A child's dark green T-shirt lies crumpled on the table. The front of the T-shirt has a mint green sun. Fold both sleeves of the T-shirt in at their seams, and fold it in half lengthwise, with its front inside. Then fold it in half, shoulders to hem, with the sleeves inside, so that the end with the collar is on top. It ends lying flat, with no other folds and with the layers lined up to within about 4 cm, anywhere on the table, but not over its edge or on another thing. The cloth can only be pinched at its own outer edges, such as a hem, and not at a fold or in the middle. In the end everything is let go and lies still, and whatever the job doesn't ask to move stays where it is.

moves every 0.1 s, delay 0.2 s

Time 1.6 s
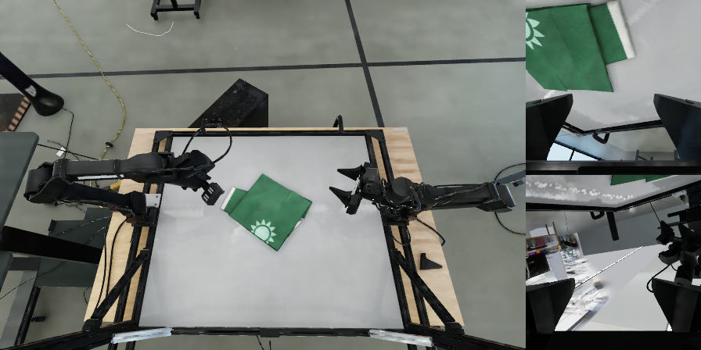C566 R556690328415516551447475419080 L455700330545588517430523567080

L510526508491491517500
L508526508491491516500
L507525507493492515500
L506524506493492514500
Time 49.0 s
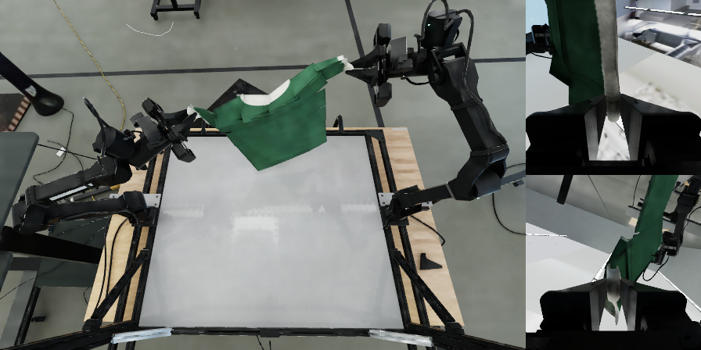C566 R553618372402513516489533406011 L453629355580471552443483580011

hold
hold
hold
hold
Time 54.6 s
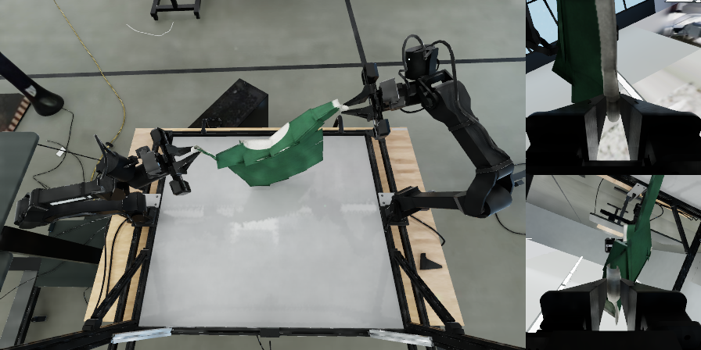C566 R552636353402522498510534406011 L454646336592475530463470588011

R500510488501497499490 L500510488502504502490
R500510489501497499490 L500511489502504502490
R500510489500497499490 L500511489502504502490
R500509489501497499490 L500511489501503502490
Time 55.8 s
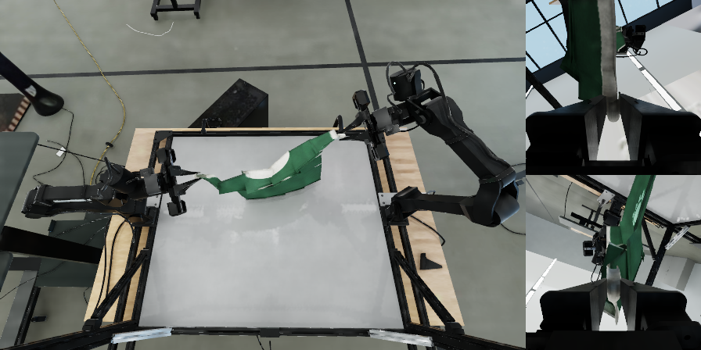C566 R553648340405528484525534410011 L454657322598482511483461590011

R501510490501497499490 L500509490502503503490
R501510490501497498490 L500509490503504503490
R501510489501496498490 L500509490503504503490
R501510489501496498490 L501509490502504503490
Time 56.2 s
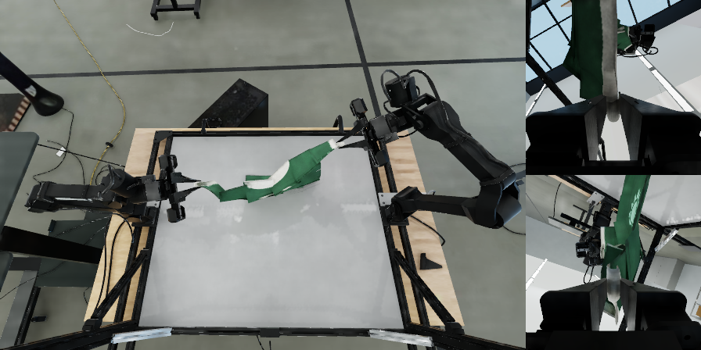C566 R553651337406530481529535411011 L454661319599485507488458590011

R502511489501496498490 L501510489502504503490
R502511489501496498490 L501510491502503503490
R501511489501496498490 L501510490503503503490
R501509491501497498490 L500508492502503503490
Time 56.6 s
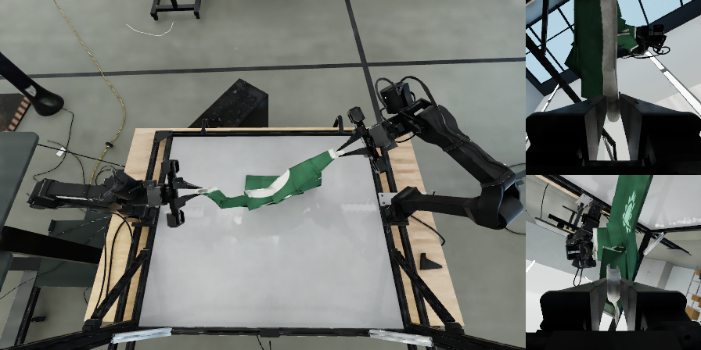C566 R554656332409533476536536414011 L455664314599490500496454589011

R501509491501497498490 L500508491502503503490
R502510490501496498490 L501508491503503503490
R502511489502495498490 L501508490503504503490
R502511489502496498490 L501509492503503503490
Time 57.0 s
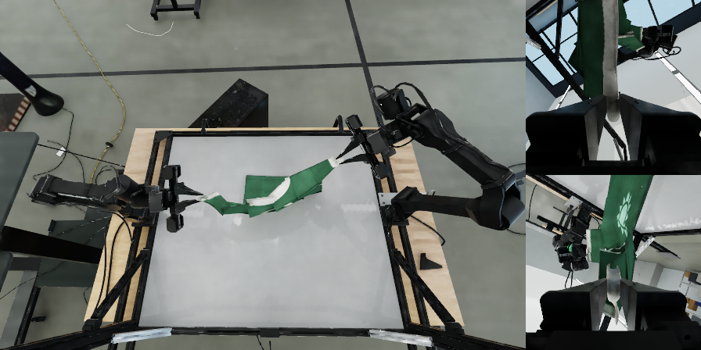C566 R554659329411536472540536416011 L455667311600493496500451587011

R502511489502496498490 L501509490502503504490
R502511490501496498490 L501509490502503504490
R502510490501496498490 L501509491503503503490
R501508492501497498490 L501507493503503502490
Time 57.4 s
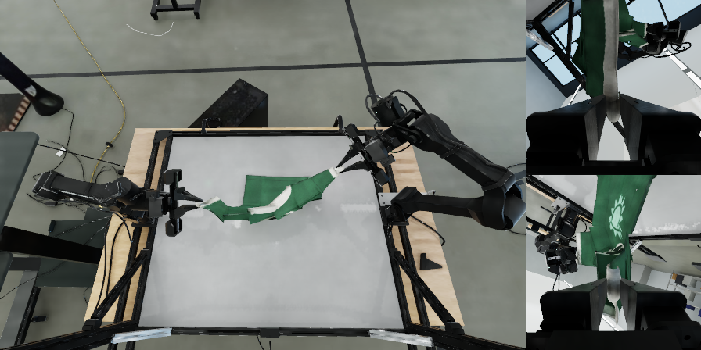C566 R555664325414539467547536420011 L455669307600497491506448585011

R502508492501496498490 L501507492502503503490
R502510491502496498490 L501508492502503503490
R502511489502495497490 L501508491503503503490
R502511489501495497490 L501509491503503503490
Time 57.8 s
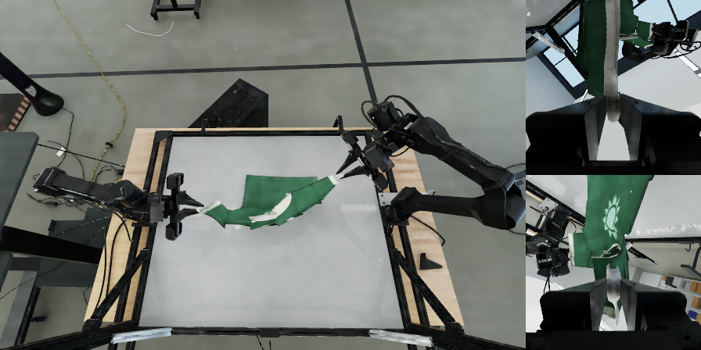C566 R556667322417542464552537423011 L455671305599500487511446584011

R502511490501495497490 L501508490503504503490
R503512490502496497490 L501509491503503504490
R503511489502496498490 L501508491503503503490
R501507493501497499490 L501504494502502501490
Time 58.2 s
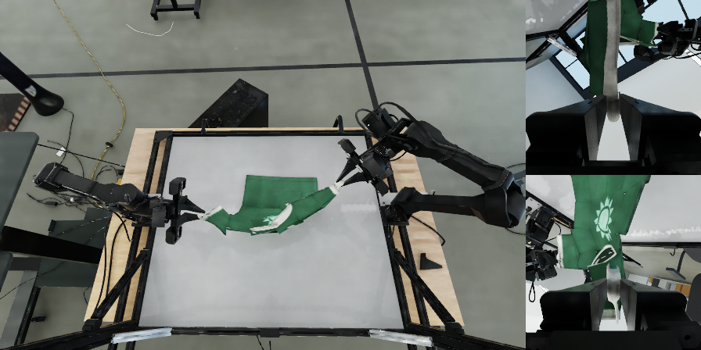C566 R557672317422546459559536428011 L456675301598506482518443580011

R501506493501496498490 L501505496502501502490
R503508492501496497490 L501506494502502503490
R504511490502495496490 L501507491503503503490
R503511490502495496490 L502506492503503503490
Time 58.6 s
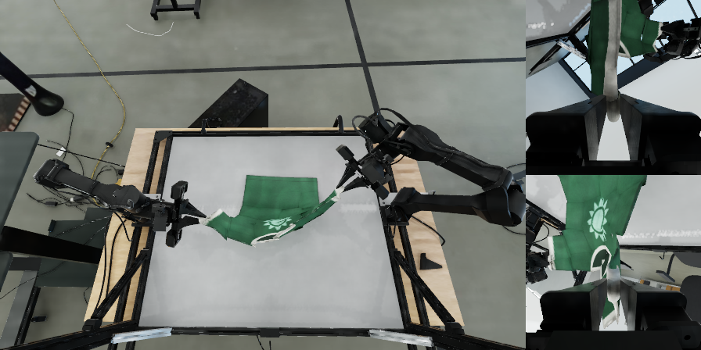C566 R558675315424549456563535431011 L456677299598509480522442578011

R503510490502495496490 L502507492503503503490
R503510490501495496490 L502507493503502503490
R504511489502494496490 L501507492503502503490
R504511489502494496490 L502506492503502502490
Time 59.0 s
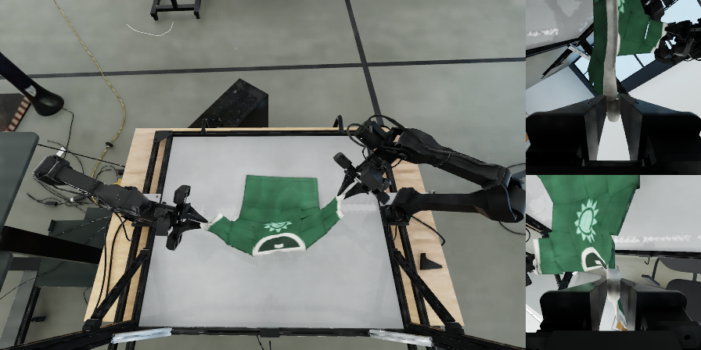C566 R559679311431554452570533437011 L457679295596515476528439574011

R504511489502494496490 L502507492503502502490
R503511490502495496490 L502507492503502503490
R503511490502495496490 L502506492503502503490
R503509492501496496490 L501505493502502502490
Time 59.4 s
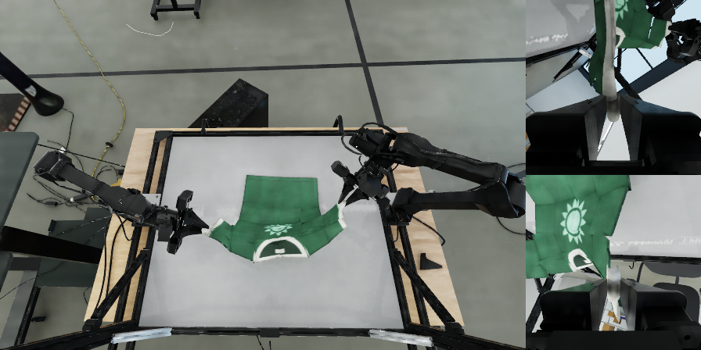C566 R561683307439559448577531444011 L458683292594521475533437571011

R503508492502495496490 L501505494502502502490
R504509491502495496490 L502506493503502503490
R504511490503494496490 L502505492503502503490
R504511490503494496490 L502506492503502502490
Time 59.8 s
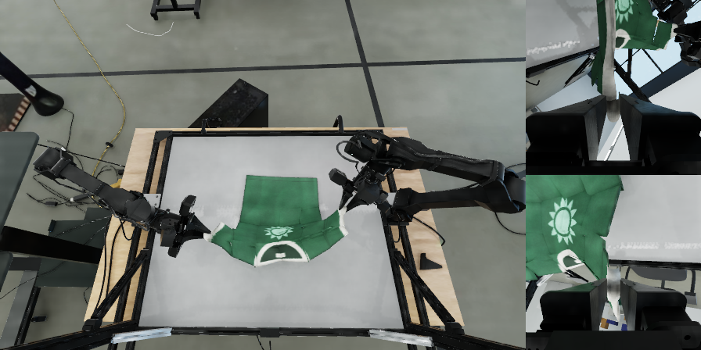C566 R562687303446564445582528451011 L459685289593526473538436567011

R504511490502494496490 L502507492503502502490
R503508492501496497490 L501505495502502502490
R503508492502496497490 L501504495502502502490
R503509491503495496490 L502506493503502502490
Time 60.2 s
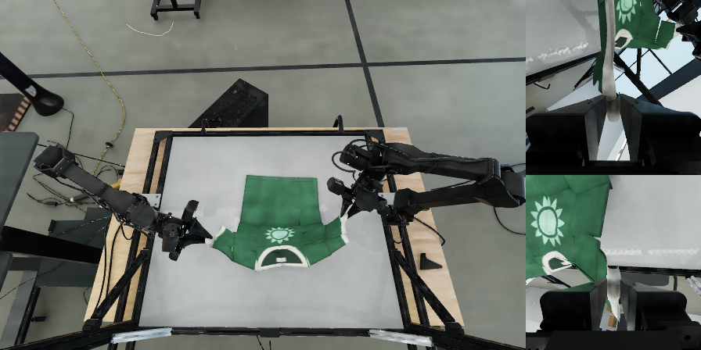C566 R564691300453568443587525458011 L460687286591530471541435564011

R503511490503495495490 L502507491504502502490
R503510490503495495490 L502506492504502502490
R504511490502495495490 L502506492503502503490
R502507493501496497490 L501505494502501502490
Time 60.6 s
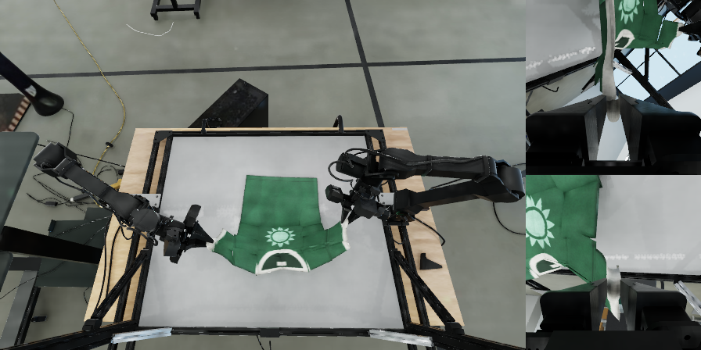C566 R565694297461572443591522464011 L460689284589533470545434560011

R502507493502496497490 L501504494502501502490
R502508491503496496490 L502506493503501502490
R503510489503495494490 L502506492504502502490
R503510490503496494490 L502507491504502502490
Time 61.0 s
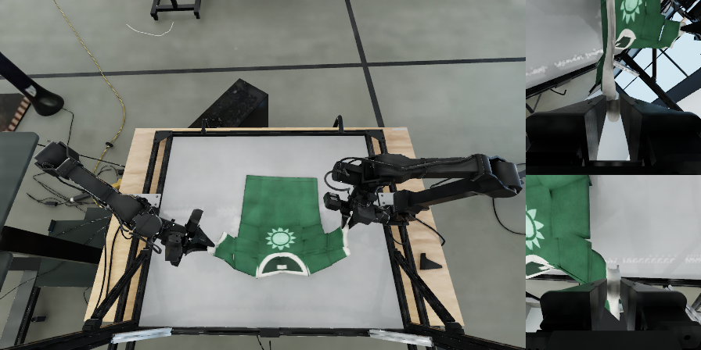C566 R566697293469576443594517472011 L461691281587538470548433556011

R503510490502496494490 L502506491503502502490
R502506494501497496490 L501504495
R502506493502497496490 L502505495503501501490
R501508491503496496490 L502506493504501502490
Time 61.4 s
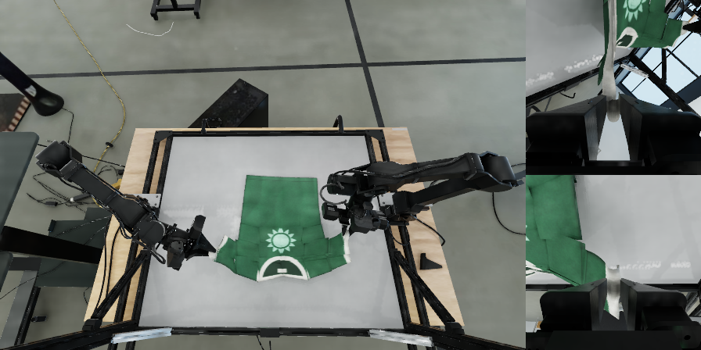C566 R567700290478580444597511477011 L462693278586541469551432552011

R503510489503495495490 L502506491504502502490
R502510490503496494490 L502507491503502502490
R502510489504496494490 L503507491503502502490
R501506493502498497490 L502505495503501502490
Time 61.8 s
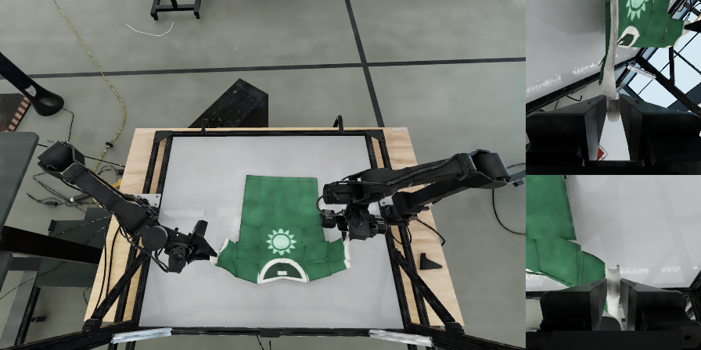C566 R568704286487583446599504483011 L463696275584545470555431547011

R501506493502497497490 L502504495503501501490
R502508492503496496490 L501506493503501502490
R503509489505495495490 L502506491504502502490
R502509490505496495490 L503506491504502502490
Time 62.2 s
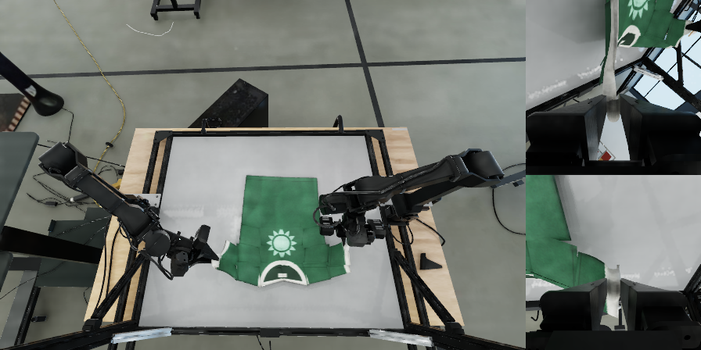C566 R568706283493585448599500487011 L464697273582548470557430544011

R502510490504496495490 L502507491504502502490
R501506494502497497490 L501505495
R501507495504497497490 L502507496504501501490
R500510494507496496490 L503511495506501502490
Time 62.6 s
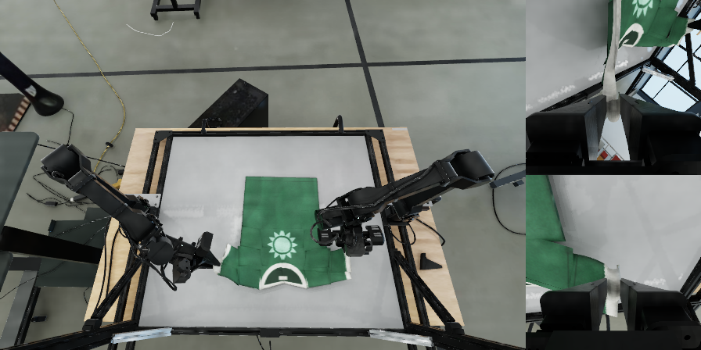C566 R569710279503588453600493494011 L465700269580552470560430539011

R501512493508496495490 L503512494508502502490
R501511494507496495490 L503510494507502502490
R500509499506498496490 L502510498507501502490
R498507503506499497490 L501511501507500502490
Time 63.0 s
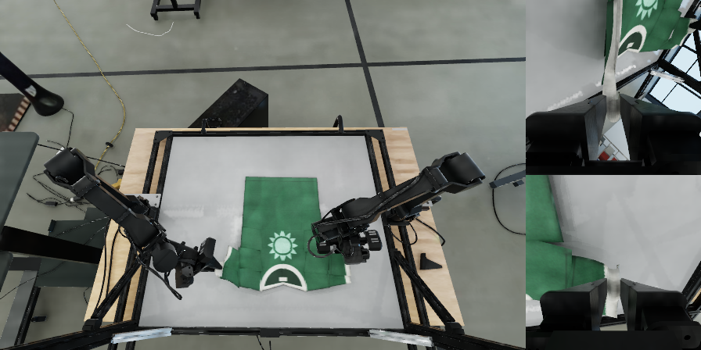C566 R569714277510592462599488498011 L466703267578557473563428530011

R497505505506499498490 L501510503507500502490
R497505505506499498490 L502509503507500501490
R498505505505500499490 L501508502506500501490
R498504504505500499490 L501507502505500501490
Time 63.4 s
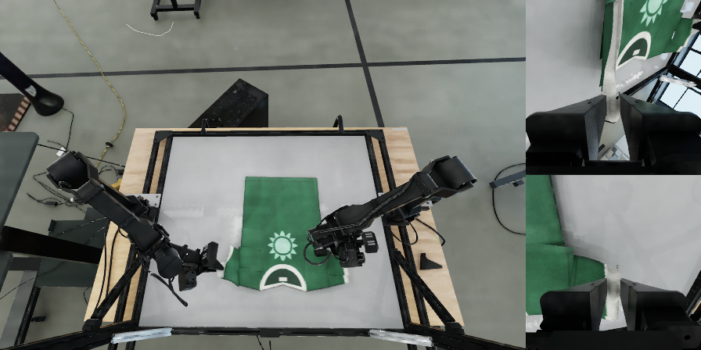C566 R568716279514594470599485499011 L466707268576561479565427523011

R499503503504499499490 L501506501504501501490
R498503503503500499490 L501506502503501501490
R499503503503500499490 L500505502503500501490
R499502502503500499490 L500505501504500501490
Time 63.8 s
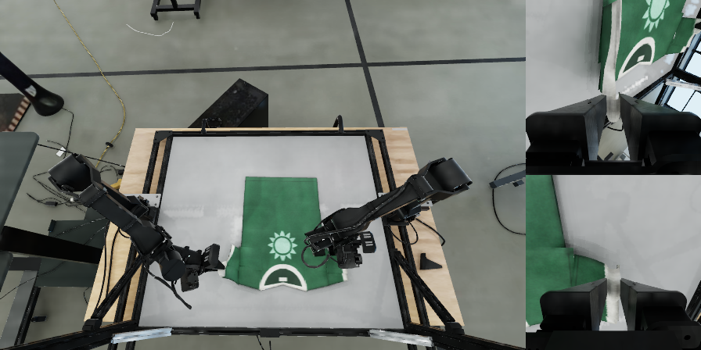C566 R567717280516596475599483498011 L467709268575563482566427519011

R499502502503499499490 L501505501504500500490
R498502502 L501505502503501500490
R498502503503500499490 L501504502503501501490
R498502503503500499490 L500505502503500501490
